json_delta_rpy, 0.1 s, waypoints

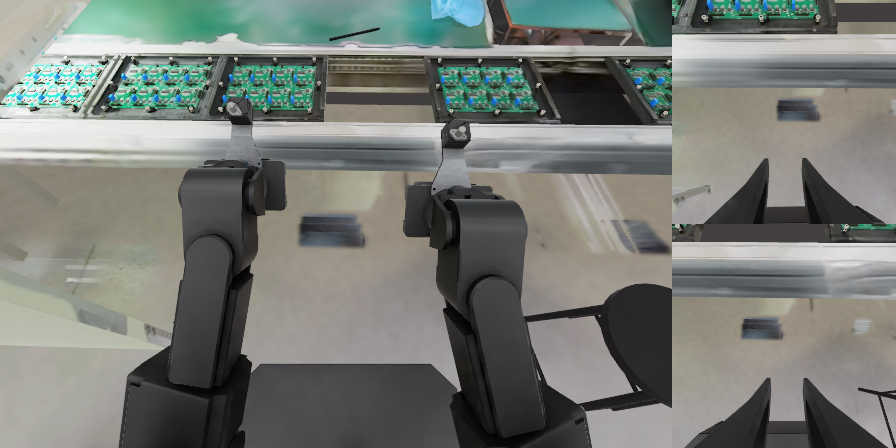R 479 -112 58, 70 0 -71, -1 -100 0, 25. L 520 143 58, 71 1 -71, 0 -100 -1, 25. Base. Camera 220 24 431, 50 0 -86, 0 -100 0

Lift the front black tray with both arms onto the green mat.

{"right": {"position": {"x": -0.1, "y": 0.3, "z": -0.5}, "rotation": {"roll": 0.4, "pitch": 0.6, "yaw": 0.1}}, "left": {"position": {"x": 0.1, "y": -0.3, "z": -0.3}, "rotation": {"roll": -0.2, "pitch": 0.8, "yaw": 0.0}}, "base": {"forward": 13.9, "left": 6.4, "turn_left": 0.0}}
